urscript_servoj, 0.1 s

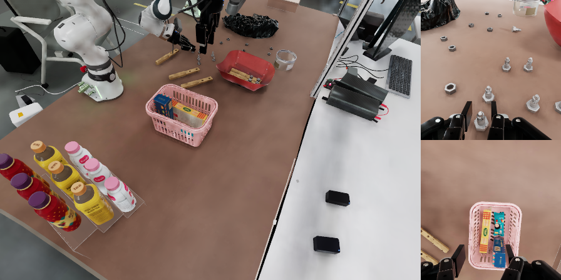R joints -1 1 0 -92 0 91 -5, 556 -524 447, -2 0 -100, 10 -100 0, 58. L joints -90 45 1 -99 45 100 -151, 200 29 32, 69 48 -53, 57 -82 0, 30. Camera 847 -1137 852, -22 55 -80, 89 45 6
servoj([-0.0124, 0.0151, -0.0010, -1.6016, 0.0053, 1.5930, -0.0887]) # right
rq_move(92) # right
servoj([-1.5773, 0.7883, 0.0167, -1.7365, 0.7863, 1.7451, -2.6430]) # left
rq_move(171) # left

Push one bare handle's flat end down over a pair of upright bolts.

servoj([0.0455, -0.1059, 0.0574, -1.8866, 0.0150, 1.7661, -0.1418]) # right
rq_move(98) # right
servoj([-1.5835, 0.7883, 0.0209, -1.7327, 0.7852, 1.7352, -2.6513]) # left
